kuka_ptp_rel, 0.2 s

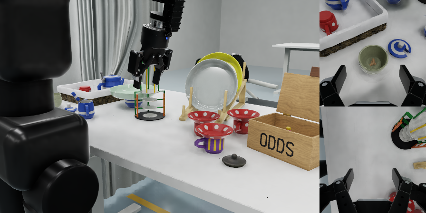R joints 96 -13 -36 89 78 -24 -15, 305 -59 139, 0 26 -97, 100 0 0, 75. L joints -18 58 11 -58 -89 -54 22, 249 412 64, 71 -41 -57, -50 -86 0, 87. Camera -315 -654 304, 73 64 -26, 66 -75 0

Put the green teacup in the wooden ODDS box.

R: GRIP(76.3)
L: PTP_REL {A1 -1.01, A2 -2.43, A3 -0.10, A4 1.63, A5 0.33, A6 1.36, A7 -0.87}
L: GRIP(87.3)
